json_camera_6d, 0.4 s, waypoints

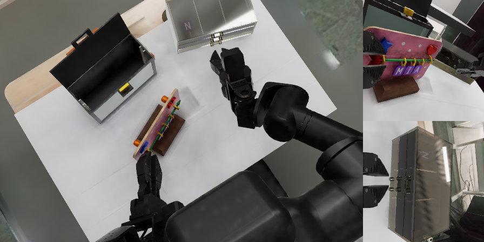R 109 -182 1310, -22 -58 78, 95 -30 4, 16. L -83 98 1224, -4 -81 59, 57 46 68, 18. Camera 1338, 0 -16 -99
{"right": {"position": [0.109, -0.182, 1.310], "rotation": [-0.217, -0.754, -0.620, 0.952, -0.304, 0.037], "gripper": 0.016}, "left": {"position": [-0.083, 0.098, 1.224], "rotation": [0.819, -0.364, -0.444, 0.572, 0.460, 0.679], "gripper": 0.018}}

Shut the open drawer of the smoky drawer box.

{"right": {"position": [0.090, -0.164, 1.276], "rotation": [-0.456, -0.655, -0.602, 0.819, -0.574, 0.004], "gripper": 0.040}, "left": {"position": [-0.082, 0.098, 1.226], "rotation": [0.820, -0.363, -0.444, 0.572, 0.461, 0.679], "gripper": 0.030}}
